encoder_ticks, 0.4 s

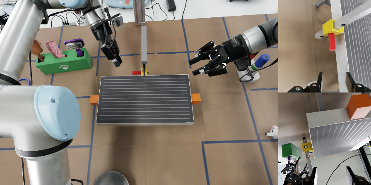R joints 72 -73 94 -71 -39 56, 542 -188 253, -15 87 -47, -98 -6 21, 51. L joints -94 -142 -40 -128 68 93, 629 98 178, -62 -36 -70, -77 10 63, 41. Camera 203 -18 813, 41 4 -91, -2 -100 -6
2866,1220,3118,1245,1605,2684,51,981,430,1590,593,2818,3106,41

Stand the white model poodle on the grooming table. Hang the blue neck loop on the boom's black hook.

2768,1234,3102,1274,1332,2675,51,1052,626,1265,901,3049,3382,42
